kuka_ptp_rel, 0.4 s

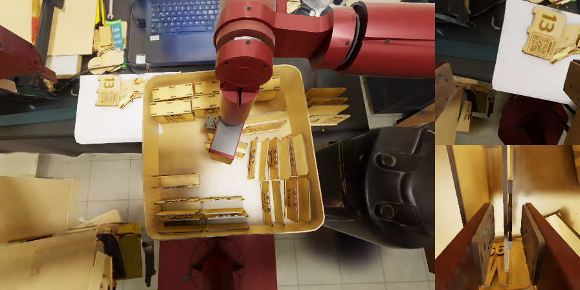R joints 28 103 -2 -72 84 88 13, 477 -29 89, -1 -1 -100, 95 -31 0, 17. L joints -20 57 -30 -112 -74 114 -84, 573 370 181, 20 5 -98, 25 -97 0, 74. Base. Head 0 78. Camera 358 1 558, 21 -1 -98, -1 -100 0

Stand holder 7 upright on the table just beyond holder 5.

R: PTP_REL {A1 -2.47, A2 -0.05, A3 0.59, A4 0.25, A5 -2.74, A6 0.39, A7 -0.45}
R: GRIP(0.0)
